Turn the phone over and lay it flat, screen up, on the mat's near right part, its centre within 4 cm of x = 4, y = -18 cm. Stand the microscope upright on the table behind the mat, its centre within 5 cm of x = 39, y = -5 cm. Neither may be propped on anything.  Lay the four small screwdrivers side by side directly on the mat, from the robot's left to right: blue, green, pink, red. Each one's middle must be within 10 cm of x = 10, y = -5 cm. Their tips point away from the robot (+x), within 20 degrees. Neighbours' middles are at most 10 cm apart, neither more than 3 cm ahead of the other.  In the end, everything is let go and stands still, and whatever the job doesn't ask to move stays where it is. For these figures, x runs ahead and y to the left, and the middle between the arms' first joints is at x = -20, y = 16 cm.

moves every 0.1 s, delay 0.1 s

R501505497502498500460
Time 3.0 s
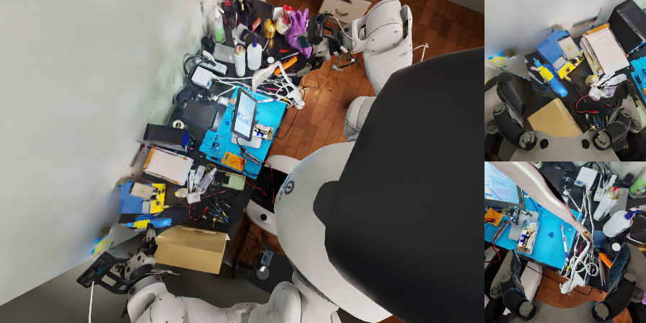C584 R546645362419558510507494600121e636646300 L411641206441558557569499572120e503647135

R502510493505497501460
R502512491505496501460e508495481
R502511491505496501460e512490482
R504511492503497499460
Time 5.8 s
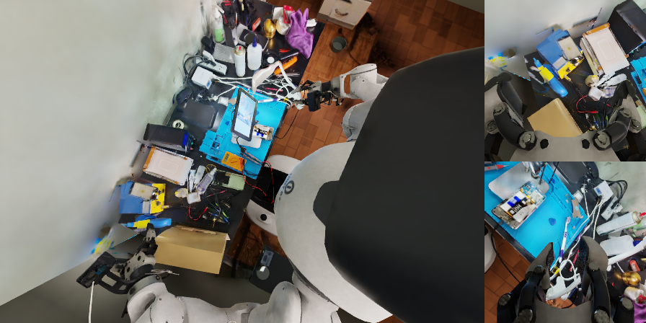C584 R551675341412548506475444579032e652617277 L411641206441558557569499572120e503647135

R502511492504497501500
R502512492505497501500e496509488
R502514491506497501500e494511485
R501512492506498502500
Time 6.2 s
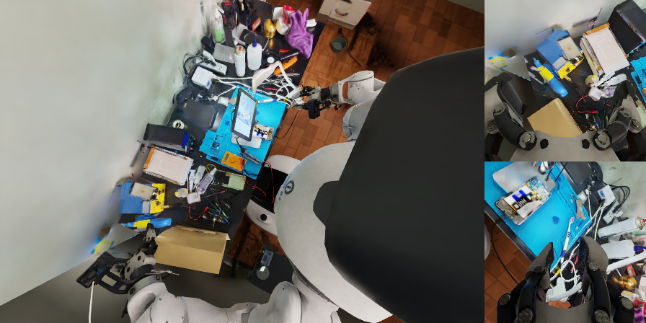C584 R552680338412547505471438573032e652617275 L411641206441558557569499572120e503647135

R501512491506498501500
R501510493504498500500
R501510492504498501500
R501512492506498501500e495508488
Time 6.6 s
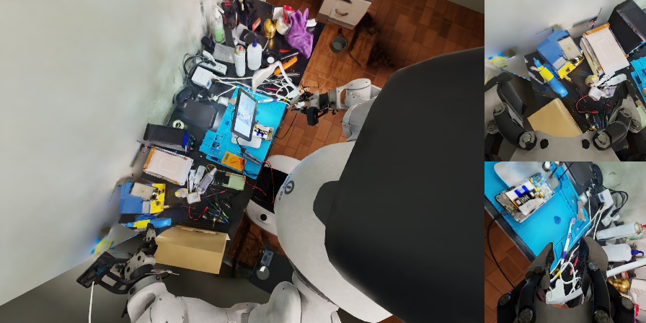C584 R552684335411545506470432567032e651619272 L411641206441558557569499572120e503647135

R502514490506498501500e493509486
R500511492506498502500
R500512492506498501500
R500509494504499501500
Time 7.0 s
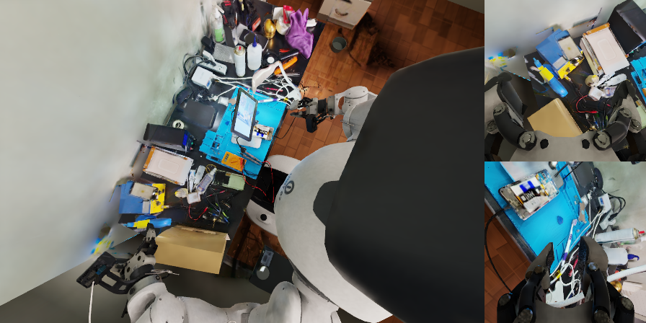C584 R553689331410543508469424558032e649621268 L411641206441558557569499572120e503647135

R500509493504499501500
R500511492506498501500
R500513490507498502500e494508489
R500513490507498502500e493508488
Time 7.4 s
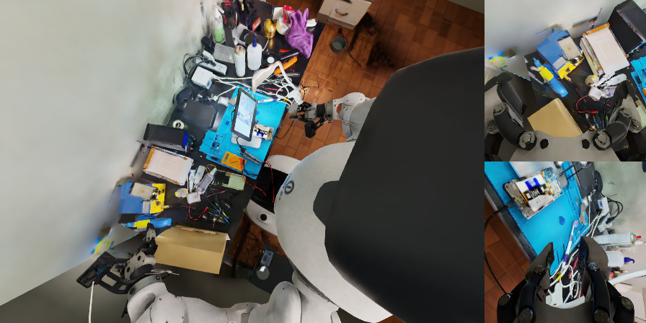C584 R553692329409541509469420551032e648622266 L411641206441558557569499572120e503647135

R500513491507499502500
R500508495504499501500
R499508494504499501500
R499510493506499501500
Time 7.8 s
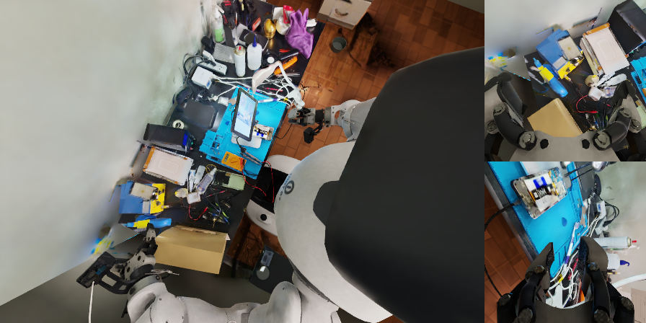C584 R553696326408538510469415543032e646624263 L411641206441558557569499572120e503647135

R499513490506499502500
R499513491507499502500
R499513491507499501500
R500513491507499501500
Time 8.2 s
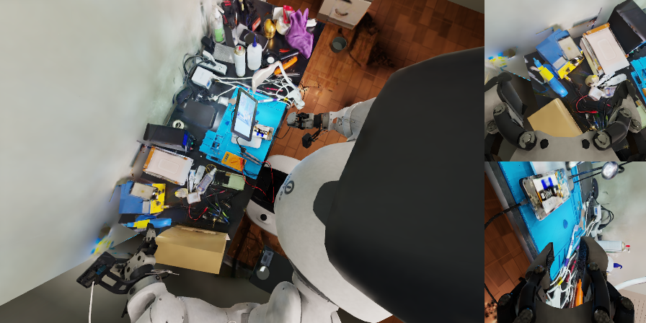C584 R553700322407535512471410533032e644627261 L411641206441558557569499572120e503647135

R500513492507499502500
R499513492507499502500
R499513491507499501500
R499512491506499501500
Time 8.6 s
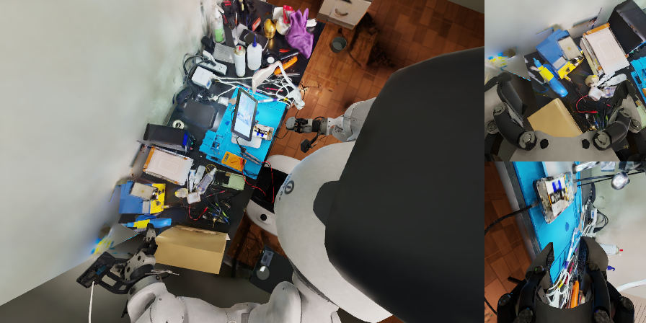C584 R552705319406531514472407522032e642629259 L411641206441558557569499572120e503647135

R500508495503499501500e501502505
R499508496503500501500e502502507
R499509495505499501500
R499510492504499501500
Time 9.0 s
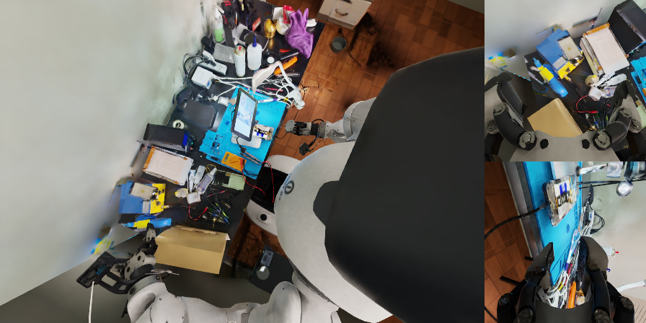C584 R552708316405529515474405516032e642631259 L411641206441558557569499572120e503647135

R499508495504500501500
R499508495504500501500
R498508496503500500500e502502506
R498507496503500500500e503501508
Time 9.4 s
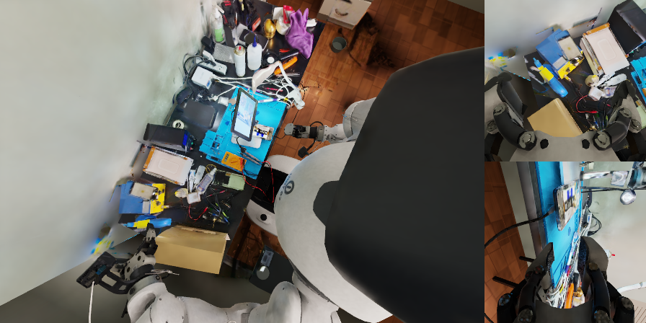C584 R552711314405526516475404510032e640633259 L411641206441558557569499572120e503647135

R499505495
R500505497501500500500
R499504499
R499504498502500501500
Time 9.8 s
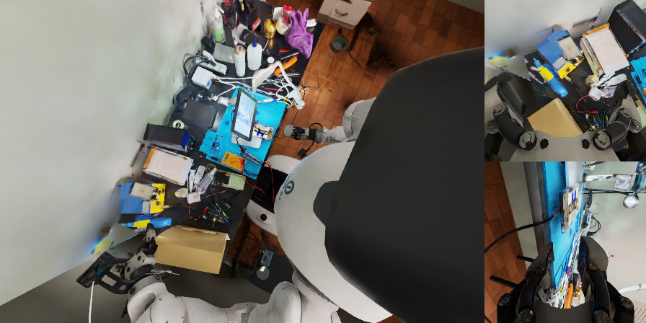C584 R551713313405526516475403507032e641633261 L411641206441558557569499572120e503647135

R498504498e502501506
R498504498e503500507
R498504497501500500500
R499504497
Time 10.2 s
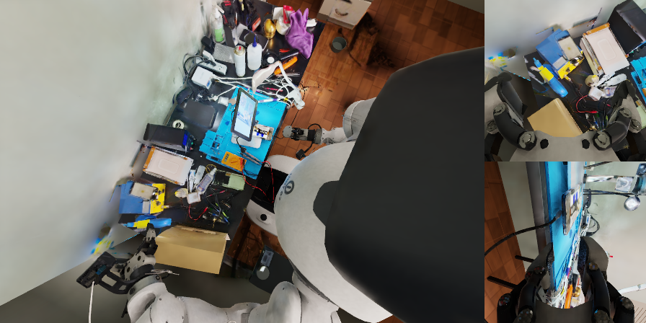C584 R551714312405525516476403505032e641634262 L411641206441558557569499572120e503647135

R498504498
R498503498501501500500e502501505
R498503498e502500506
R499504496501500500500
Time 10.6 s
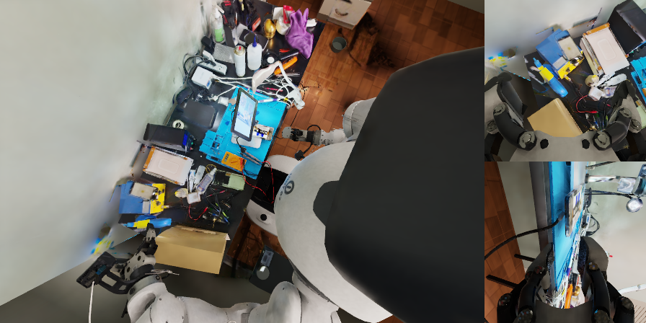C584 R550716312405524518476403504032e641635262 L411641206441558557569499572120e503647135

R500504497
R499504498501500500500
R498503499
R499502500
